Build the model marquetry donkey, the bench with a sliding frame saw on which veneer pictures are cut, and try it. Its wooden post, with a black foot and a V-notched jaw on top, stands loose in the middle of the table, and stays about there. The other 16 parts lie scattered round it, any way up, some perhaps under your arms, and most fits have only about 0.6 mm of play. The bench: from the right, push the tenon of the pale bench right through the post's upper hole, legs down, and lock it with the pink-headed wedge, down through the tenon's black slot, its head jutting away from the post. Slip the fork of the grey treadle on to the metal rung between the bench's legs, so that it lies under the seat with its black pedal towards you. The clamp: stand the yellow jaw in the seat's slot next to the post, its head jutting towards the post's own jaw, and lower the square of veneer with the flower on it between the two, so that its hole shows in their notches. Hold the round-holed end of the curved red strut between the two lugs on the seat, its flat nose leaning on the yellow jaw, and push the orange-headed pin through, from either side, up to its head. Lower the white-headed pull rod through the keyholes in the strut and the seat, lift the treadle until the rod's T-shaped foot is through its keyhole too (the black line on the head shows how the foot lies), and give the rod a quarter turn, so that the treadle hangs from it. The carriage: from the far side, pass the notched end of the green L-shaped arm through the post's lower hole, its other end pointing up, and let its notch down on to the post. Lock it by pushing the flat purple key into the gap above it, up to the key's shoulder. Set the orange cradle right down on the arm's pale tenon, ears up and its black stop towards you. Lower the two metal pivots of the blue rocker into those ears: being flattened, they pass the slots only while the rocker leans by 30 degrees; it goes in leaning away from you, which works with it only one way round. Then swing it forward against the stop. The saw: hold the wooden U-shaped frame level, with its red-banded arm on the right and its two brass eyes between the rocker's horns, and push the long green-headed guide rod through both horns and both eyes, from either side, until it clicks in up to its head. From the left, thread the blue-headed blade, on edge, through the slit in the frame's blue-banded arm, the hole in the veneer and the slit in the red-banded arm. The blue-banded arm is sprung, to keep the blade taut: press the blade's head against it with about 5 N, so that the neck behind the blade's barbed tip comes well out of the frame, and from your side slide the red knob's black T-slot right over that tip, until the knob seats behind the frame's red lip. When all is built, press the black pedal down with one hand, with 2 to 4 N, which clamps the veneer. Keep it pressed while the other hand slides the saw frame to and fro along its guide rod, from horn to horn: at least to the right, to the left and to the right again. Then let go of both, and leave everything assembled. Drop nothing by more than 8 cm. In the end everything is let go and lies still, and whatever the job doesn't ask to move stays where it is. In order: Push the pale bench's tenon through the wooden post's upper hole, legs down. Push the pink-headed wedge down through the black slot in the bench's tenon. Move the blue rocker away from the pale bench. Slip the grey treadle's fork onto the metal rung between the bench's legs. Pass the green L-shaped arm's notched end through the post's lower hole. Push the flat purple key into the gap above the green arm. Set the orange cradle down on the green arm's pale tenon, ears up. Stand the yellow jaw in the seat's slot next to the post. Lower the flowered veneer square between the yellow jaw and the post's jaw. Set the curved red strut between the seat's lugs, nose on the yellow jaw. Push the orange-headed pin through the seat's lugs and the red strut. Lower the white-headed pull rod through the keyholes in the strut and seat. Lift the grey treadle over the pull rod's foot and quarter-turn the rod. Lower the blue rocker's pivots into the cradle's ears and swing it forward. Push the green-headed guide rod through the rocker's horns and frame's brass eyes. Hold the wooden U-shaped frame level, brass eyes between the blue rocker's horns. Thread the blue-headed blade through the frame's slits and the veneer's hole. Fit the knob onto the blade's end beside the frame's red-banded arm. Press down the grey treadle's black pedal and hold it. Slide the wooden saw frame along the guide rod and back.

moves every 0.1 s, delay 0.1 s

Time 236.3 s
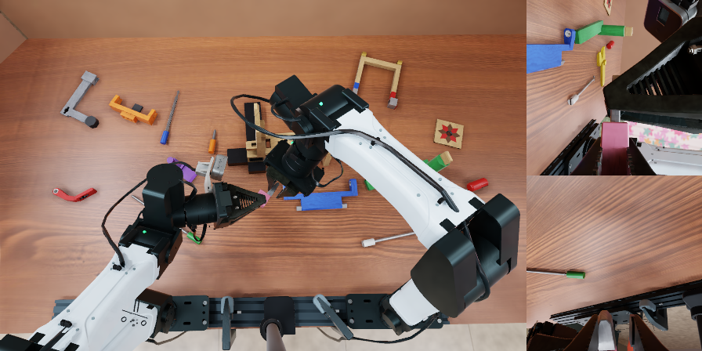C572 R507660294462589475577515438021 L502659288596524517524403504013

R509469509504499501500 L489504508485493503490
R508476505511495498500 L488499512484492503490
R507485498517492494500 L489490516488492502490
R509490492521490492500 L489487516488492501490
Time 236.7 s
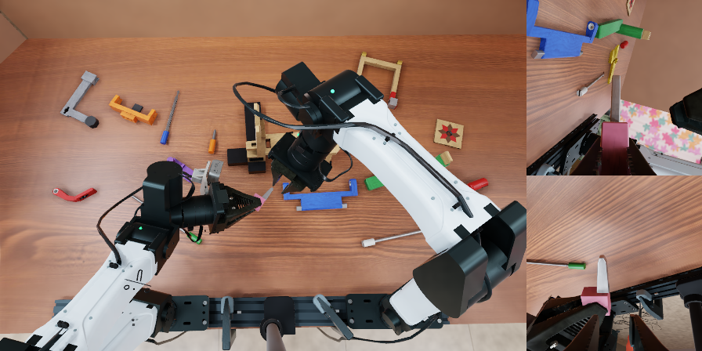C572 R509652294465591478579516441021 L498662288593532516527407526013

R510494488522489490500 L488489514487491502490
R512499490523490489500 L488488515485490502490
R513503492523491488500 L487488517483489502490
R513503495523492488500 L488488520482489502490
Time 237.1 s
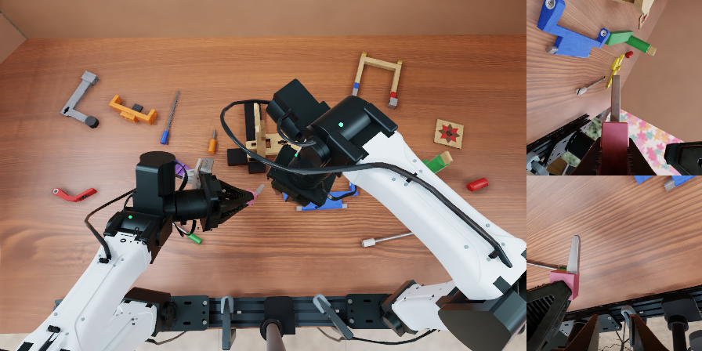C572 R510648289473596496587523456021 L494661290591538518526416547013

R513501497524493489500 L489491522481489503490
R512501501525494491500 L491493523480489503490
R511502503525494491500 L491494525480488503490
R509502507525495491500 L491496527480487504490
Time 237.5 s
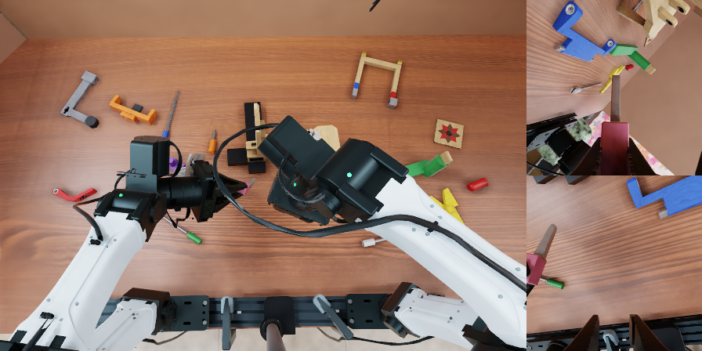C572 R512647286478596517592526470021 L491659296587546516523431568013

R506503509525494491500 L491497528479487504490
R504503512526494492500 L492497529479487505490
R503503513526494492500 L493498530479487505490
R501503514526494491500 L494498532479487505490
